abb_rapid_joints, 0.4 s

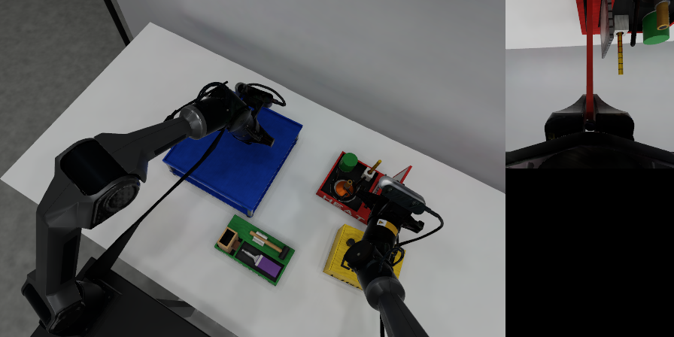R joints 20 129 -70 46 -38 -26, 543 -149 158, 93 -5 -36, 6 100 2, 5. L joints -14 129 -99 8 47 -17, 503 208 127, 33 1 -94, -1 100 1, 0. Camera 167 1 835, 34 20 -92, 52 -86 0
T_ROB_R: MoveAbsJ [20.3,129.2,-69.8,45.9,-38.3,-25.9], vmax, fine, tool0;
T_ROB_R: g_MoveTo 4.8;
T_ROB_L: MoveAbsJ [-13.8,128.9,-99.2,7.6,46.9,-17.3], vmax, fine, tool0;
T_ROB_L: g_MoveTo 0.0;

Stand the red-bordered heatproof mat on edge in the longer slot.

T_ROB_R: MoveAbsJ [19.9,130.6,-71.3,44.9,-37.6,-26.4], vmax, fine, tool0;
T_ROB_R: g_MoveTo 0.0;
